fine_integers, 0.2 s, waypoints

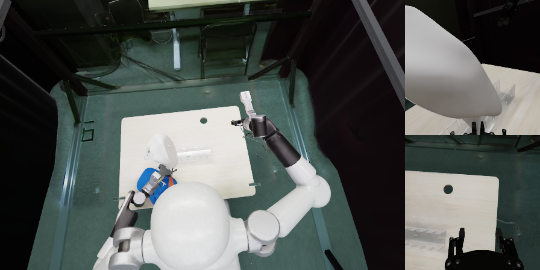R 519 -265 279, 52 10 -85, 12 -99 -4, 58. L 371 118 124, 73 -63 -28, -68 -72 -16, 6. Camera 68 -42 1275, 37 -2 -93, -10 -100 -2
51924,-26461,27902,-29485,-1561,-8323,5795,37055,11830,12394,20645,-9682,16569,564

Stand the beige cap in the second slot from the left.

51922,-26456,27904,-29486,-1557,-8325,5882,37232,11935,11910,20644,-9821,16580,0
